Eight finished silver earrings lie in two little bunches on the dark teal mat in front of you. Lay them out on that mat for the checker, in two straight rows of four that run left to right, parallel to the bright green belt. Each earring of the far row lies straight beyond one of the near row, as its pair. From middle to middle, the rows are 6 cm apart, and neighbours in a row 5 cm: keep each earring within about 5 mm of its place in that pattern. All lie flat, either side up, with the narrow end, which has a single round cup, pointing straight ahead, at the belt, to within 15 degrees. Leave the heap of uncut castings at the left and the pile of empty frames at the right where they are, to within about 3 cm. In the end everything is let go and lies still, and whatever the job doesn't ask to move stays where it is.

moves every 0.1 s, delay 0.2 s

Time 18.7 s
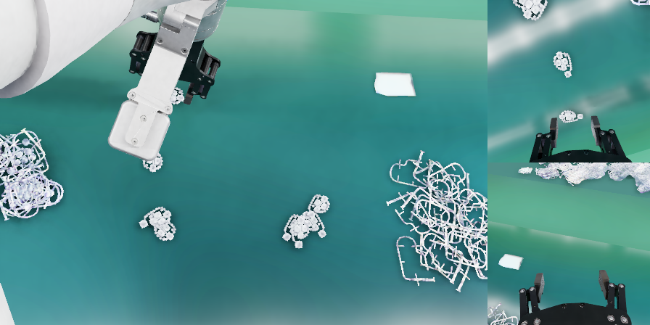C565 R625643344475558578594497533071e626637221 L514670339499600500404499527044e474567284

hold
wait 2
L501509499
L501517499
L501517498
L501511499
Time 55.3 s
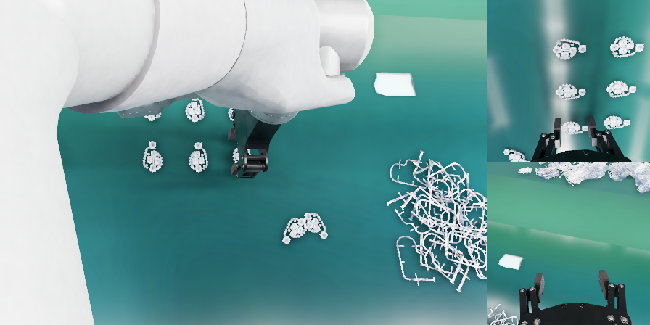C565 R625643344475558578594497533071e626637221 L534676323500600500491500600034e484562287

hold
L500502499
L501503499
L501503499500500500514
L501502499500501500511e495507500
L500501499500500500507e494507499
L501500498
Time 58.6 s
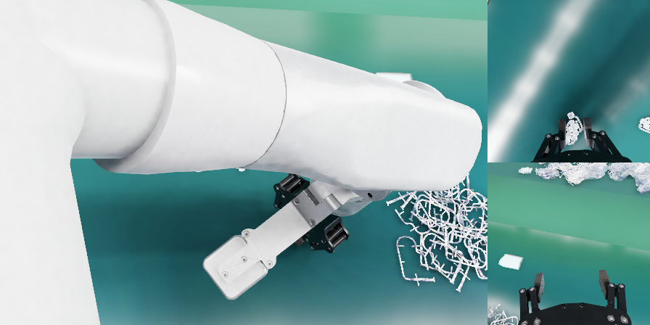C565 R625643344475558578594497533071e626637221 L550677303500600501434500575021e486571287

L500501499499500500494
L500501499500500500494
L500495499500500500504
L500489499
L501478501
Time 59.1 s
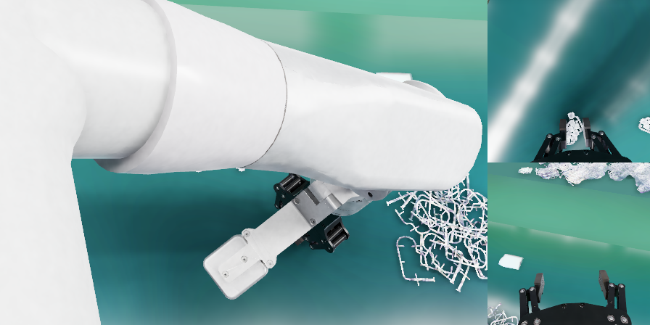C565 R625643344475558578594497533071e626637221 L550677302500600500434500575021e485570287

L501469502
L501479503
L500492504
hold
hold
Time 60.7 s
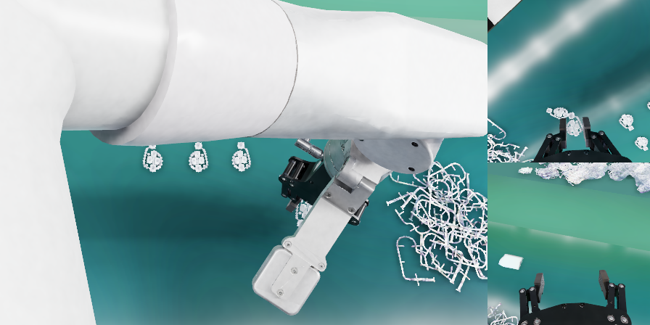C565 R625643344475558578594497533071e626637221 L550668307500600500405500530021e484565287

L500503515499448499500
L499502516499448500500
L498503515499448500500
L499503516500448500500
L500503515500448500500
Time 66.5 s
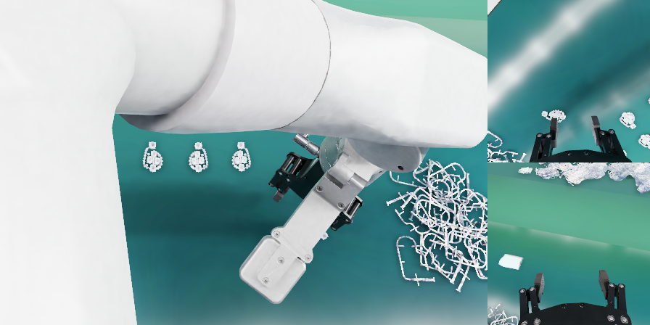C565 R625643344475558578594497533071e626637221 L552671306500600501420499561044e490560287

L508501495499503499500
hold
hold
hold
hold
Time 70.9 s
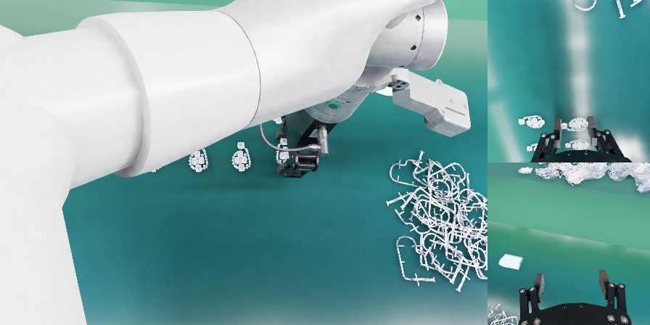C565 R625643344475558578594497533071e626637221 L548675324500600500506500400034e484585285

L501502499
L500501500500500500504
hold
L500501499500500500490
hold
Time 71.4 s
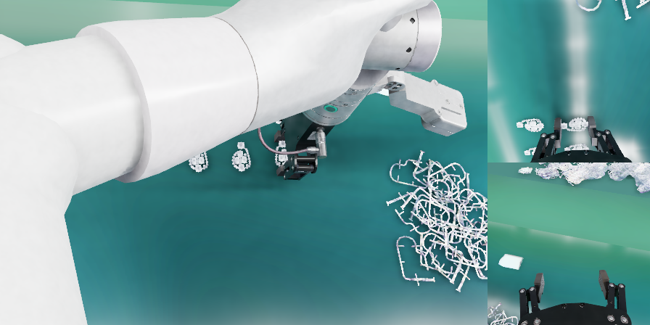C565 R625643344475558578594497533071e626637221 L548676324500600500506500400034e485586284

L500500500500500500504
hold
hold
L500501500500500500490
L500502500
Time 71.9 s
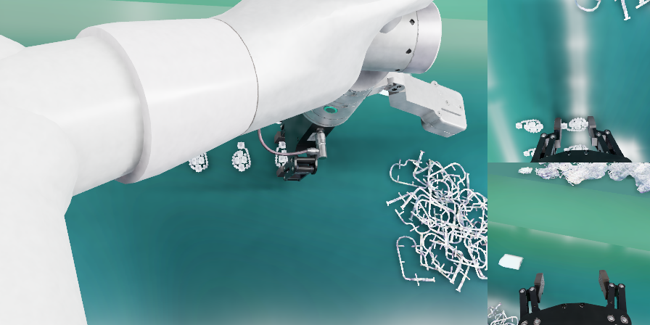C565 R625643344475558578594497533071e626637221 L548676324500600500506500400034e485586284

L500502500500500500514
L500501500500500500511
L500500500500500500508
hold
L500494500
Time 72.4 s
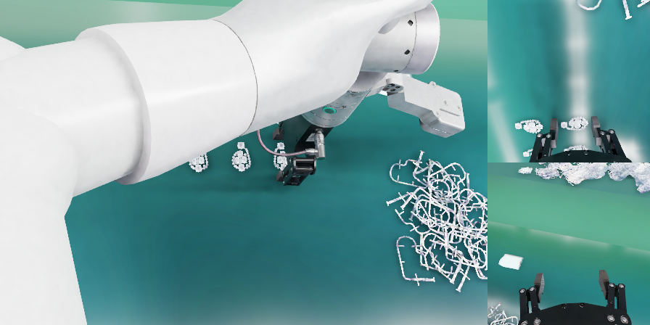C565 R625643344475558578594497533071e626637221 L548677324500600500506500400044e484586284

L500487500
L492477502
L484471505
L472469508500499500510
L465469509500500500510e472468497
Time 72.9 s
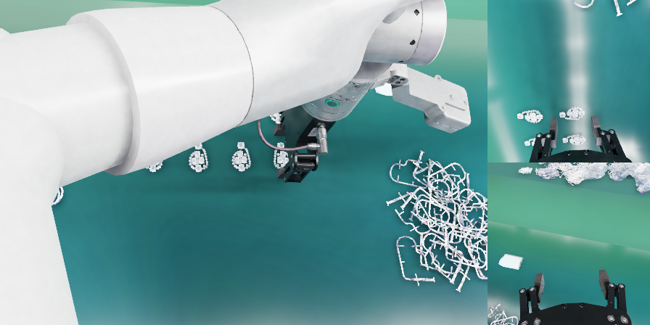C565 R625643344475558578594497533071e626637221 L546671324500600500506500400044e482583284

L461470510501500500513e471467495
L461469512502500501508
L462470509500499500510
L462470509500499500507
L468475508501500500508
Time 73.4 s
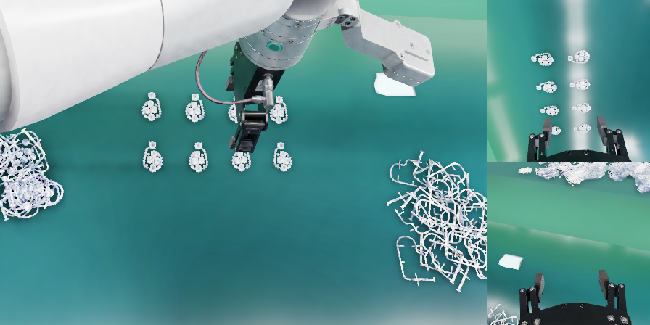C565 R625643344475558578594497533071e626637221 L526655327500600499506499400062e468568281

L475480507501500500505
L486489503e495482496
L495496502e500487499
L498498502
hold
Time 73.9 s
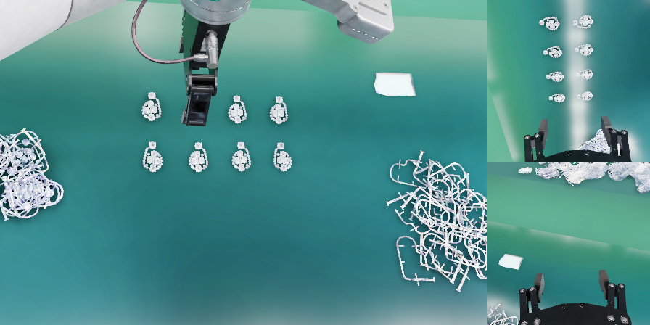C565 R625643344475558578594497533071e626637221 L516647329501600499506499400070e461560277

hold
hold
hold
hold
hold
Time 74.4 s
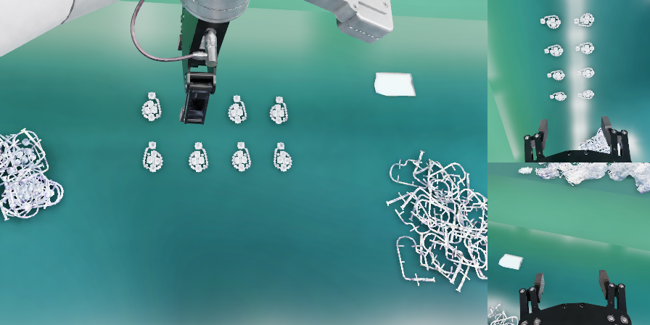C565 R625643344475558578594497533071e626637221 L516647329500600500506500400070e461559277

hold
hold
hold
hold
hold
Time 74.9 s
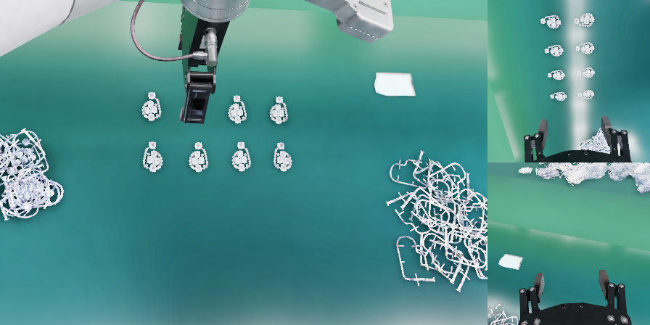C565 R625643344475558578594497533071e626637221 L516647329500600500506500400070e461559277

hold
hold
hold
hold
hold
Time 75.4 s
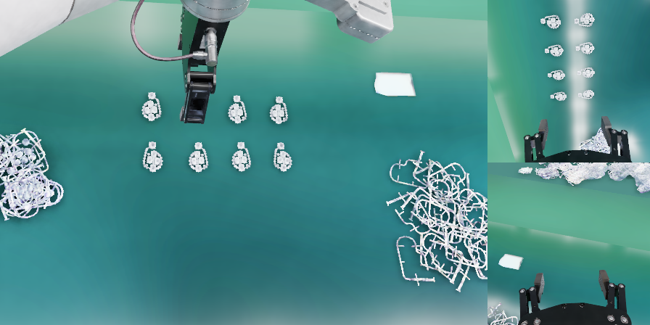C565 R625643344475558578594497533071e626637221 L516647329500600500506500400070e461559277

done
